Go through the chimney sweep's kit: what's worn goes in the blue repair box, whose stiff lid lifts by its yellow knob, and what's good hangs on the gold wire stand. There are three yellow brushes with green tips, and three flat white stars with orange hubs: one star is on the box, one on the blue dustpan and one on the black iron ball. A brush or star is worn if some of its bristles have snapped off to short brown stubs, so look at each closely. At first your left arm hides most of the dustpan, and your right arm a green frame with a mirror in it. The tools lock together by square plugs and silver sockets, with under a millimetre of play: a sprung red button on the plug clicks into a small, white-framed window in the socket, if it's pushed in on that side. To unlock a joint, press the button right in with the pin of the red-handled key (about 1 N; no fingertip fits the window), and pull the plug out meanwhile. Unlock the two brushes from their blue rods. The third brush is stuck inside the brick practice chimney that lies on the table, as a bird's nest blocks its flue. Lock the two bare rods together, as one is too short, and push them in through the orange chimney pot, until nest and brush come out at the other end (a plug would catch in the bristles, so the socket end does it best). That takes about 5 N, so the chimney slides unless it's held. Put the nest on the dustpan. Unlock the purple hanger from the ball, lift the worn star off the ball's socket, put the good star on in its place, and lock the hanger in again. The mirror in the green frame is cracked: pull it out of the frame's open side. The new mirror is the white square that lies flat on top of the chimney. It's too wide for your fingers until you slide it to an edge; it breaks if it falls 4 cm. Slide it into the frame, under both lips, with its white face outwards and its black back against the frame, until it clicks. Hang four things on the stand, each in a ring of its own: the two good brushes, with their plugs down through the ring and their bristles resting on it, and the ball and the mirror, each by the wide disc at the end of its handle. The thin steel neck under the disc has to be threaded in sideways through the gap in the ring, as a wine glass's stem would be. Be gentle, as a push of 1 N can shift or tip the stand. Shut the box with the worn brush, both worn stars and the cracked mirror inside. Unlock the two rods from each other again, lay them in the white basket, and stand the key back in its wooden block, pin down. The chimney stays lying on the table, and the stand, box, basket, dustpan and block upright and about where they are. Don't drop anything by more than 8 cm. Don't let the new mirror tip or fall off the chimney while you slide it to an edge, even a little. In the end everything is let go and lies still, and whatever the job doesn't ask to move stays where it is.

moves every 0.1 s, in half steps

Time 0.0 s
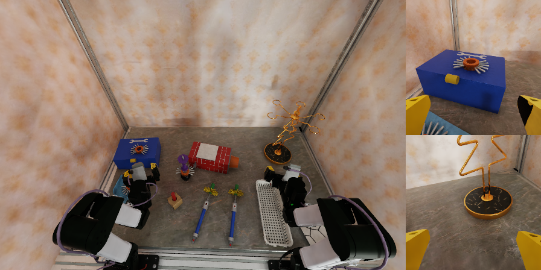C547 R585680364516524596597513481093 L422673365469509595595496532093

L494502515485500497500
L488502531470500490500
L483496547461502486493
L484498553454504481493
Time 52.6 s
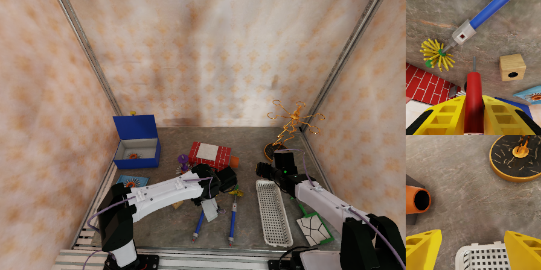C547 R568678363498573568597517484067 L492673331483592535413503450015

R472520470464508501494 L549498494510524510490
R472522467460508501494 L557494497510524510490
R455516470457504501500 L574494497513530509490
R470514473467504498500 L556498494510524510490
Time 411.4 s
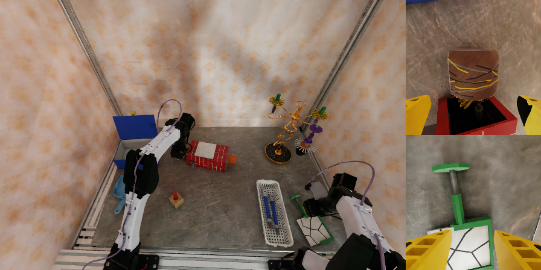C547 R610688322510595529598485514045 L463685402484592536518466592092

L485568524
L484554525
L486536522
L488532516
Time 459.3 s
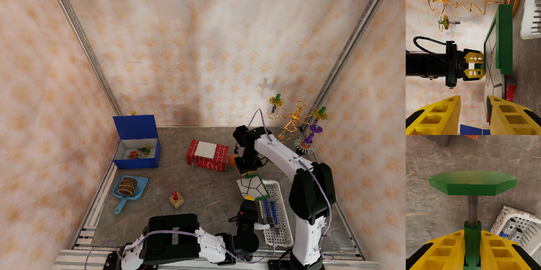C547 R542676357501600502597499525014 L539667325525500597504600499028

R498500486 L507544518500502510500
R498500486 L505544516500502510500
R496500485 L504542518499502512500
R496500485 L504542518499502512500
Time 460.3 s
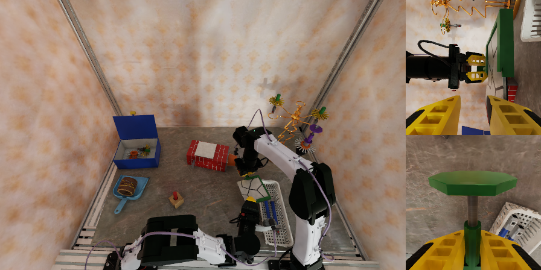C547 R542676354500600498597500526014 L540666323528500596503600499028

L481510461499498509500
R502500514507502500490 L475516462499496509500
R505500521510502500490 L474520474499494509500
R508500526512500497490 L475522484499494504512
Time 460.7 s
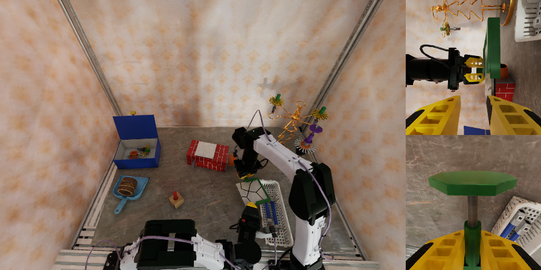C547 R540676352498600494597503525014 L539667318529501596499600499030

R510502527512500497490 L478522493500494500512
R508504526511500495490 L479526495500494500507
R505504524511500495490 L484526495500494497511
R503504522510500497490 L485532497500494500511
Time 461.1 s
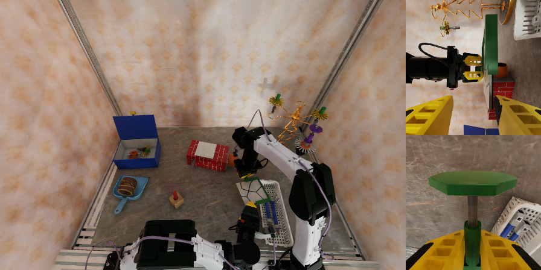C547 R540676353499600495597502525014 L539667318528501596500600499046

R503504520510500497490 L485540497500494500506
R502502514506500499490 L485546497499494502500
R503502510 L484546498500494503500
R502502504 L484538498500494503500
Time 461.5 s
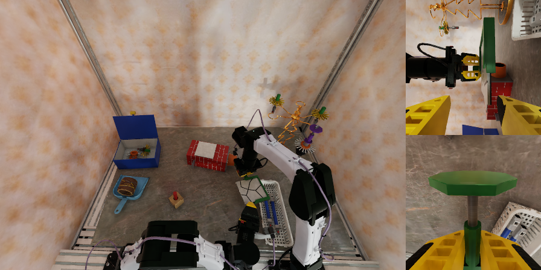C547 R541676355499600499597501525014 L539669318528501596500600499049

L484534498
L484532498499494504500
L484532498499494504500
L484532498499494504500
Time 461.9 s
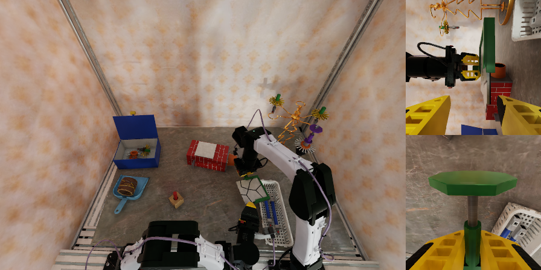C547 R541676355499600499597501525014 L539669318528501596501600499049

L484532498499494504500
L487528498
L491518496
L496504495
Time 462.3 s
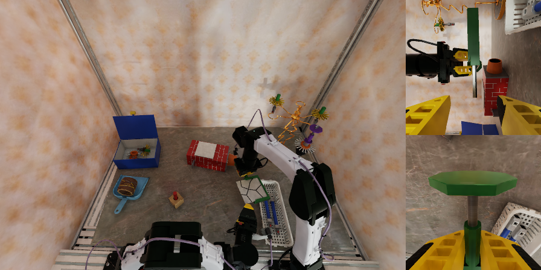C547 R541676355499600499597501525014 L537673318526502597498600499049

L500498497
hold
hold
hold
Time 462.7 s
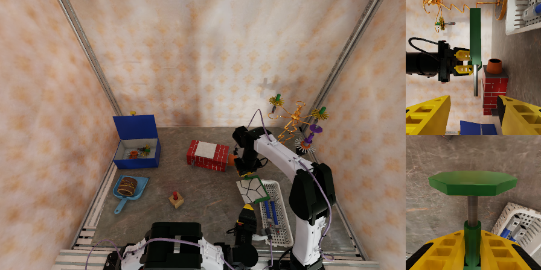C547 R541676355499600499597501525014 L537673318526502597500600498049

hold
L505500511
L506500522
L509502531
L515502538
L518498540
L522494534501506498500
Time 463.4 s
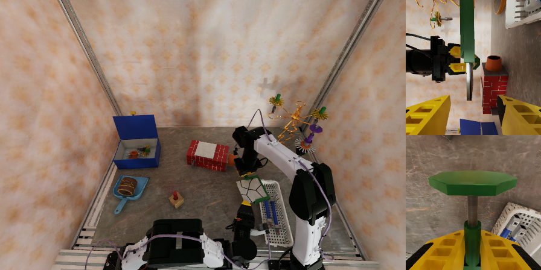C547 R541676355499600499597501525014 L535675323522502597498600498049

L527488527501508498500
L527488517501508498500
L527486517501508498500
L527488520501508498500
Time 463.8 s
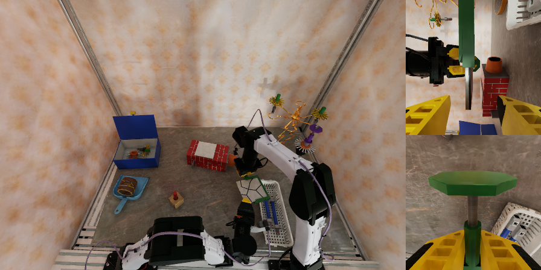C547 R541676355499600499597501525014 L536675325523502597499600498049

L527488524501508498500
L526490526501506498500
L524488518501506498500
L523488512500508500500
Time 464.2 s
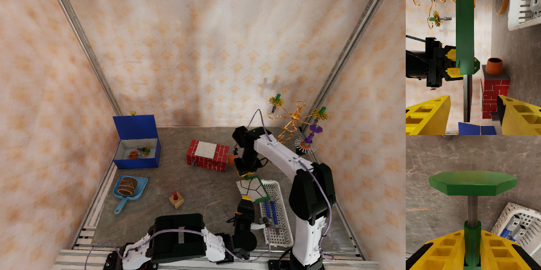C547 R541676355499600499597501525014 L537675328523502597499600498049

L522488507500508500500
L520488507502508501500
L520488507502506501500
L520488507500506500500
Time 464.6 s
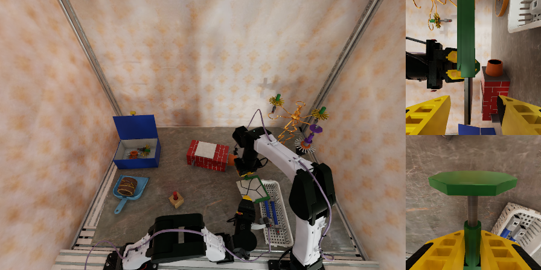C547 R541676355499600499597501525014 L538674328524502597500600498049

L517488507
L511494505
L504498501
L503500500
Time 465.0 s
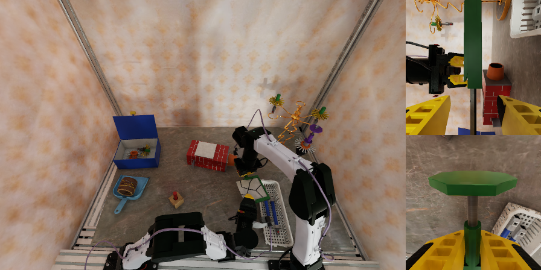C547 R541676355499600499597501525014 L539674329526502597500600498049

hold
L500496500
L498496499
L498496499
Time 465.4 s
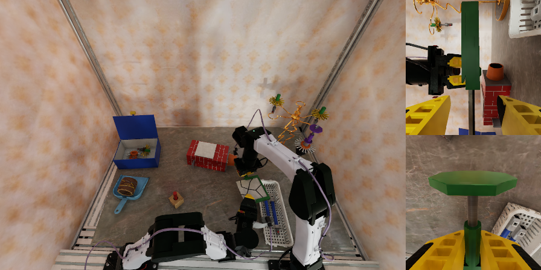C547 R541676355499600499597501525014 L540674328526502596499600498049

L498496499
L498496499
L498494499
L498496499
L498496499
L498496499
L498496499
L498496499
L498496499
L500496500
L500496500
L500496500501500498460
L500496500501500498460
L500496500501500498469
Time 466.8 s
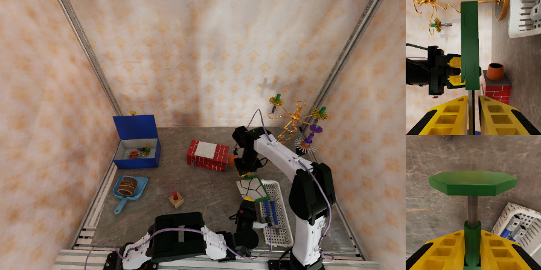C547 R541676355499600499597501525014 L540674328526502596499600498007

L500496500501500498490
hold
hold
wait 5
R516500502
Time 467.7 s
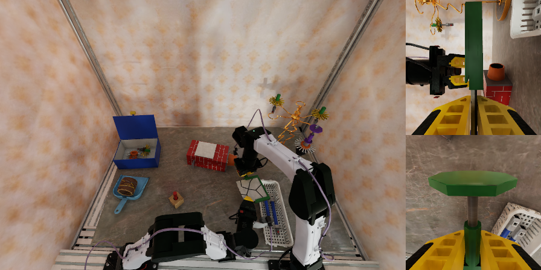C547 R541676355499600499597501525014 L540674328526502596499600499005

R532500506
R546500511
R557500514
R565500516504496495490 L494500501
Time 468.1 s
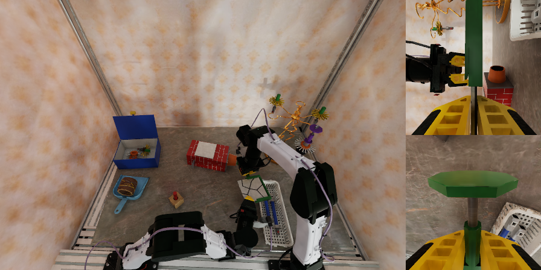C547 R544676356496600497597504523014 L541673329529502596497600499005

R571500515503494492490 L490500500498494496496
R558500512505492494490 L490502500499494494496
R547500510506492492490 L490502500498494496496
R540500507505492494490 L493502500498496496496
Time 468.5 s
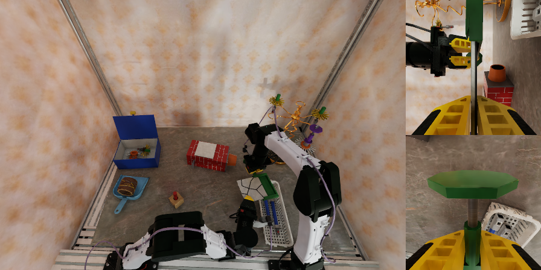C547 R551676358496600497597504523014 L540673329527502596498600499005

R535500506505494494490 L494502501
R534500505505496494490 L496502499
R534500505505496494490
R532500504505496494490
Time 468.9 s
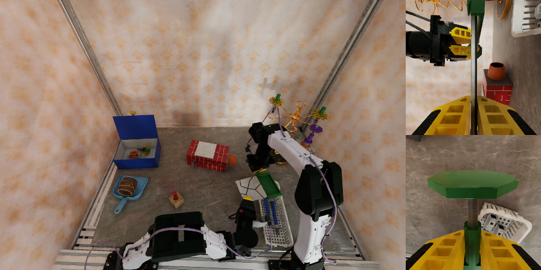C547 R555676359497600497597504524014 L539673329525502597500600499005

R528500503505496494490
R520500500504498495490 L503502500
R513500499504498495490 L503502500
R511500498504498495490 L503502500
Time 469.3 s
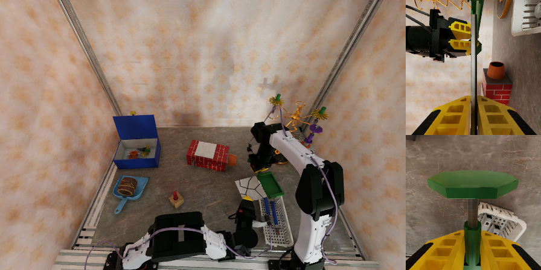C547 R557676360497600497597503525014 L539674329525502597500600498005

R511500498504498495490 L506500499
R511500498504498495490 L506500499
R508500499 L504498501
R506498502 L504498501
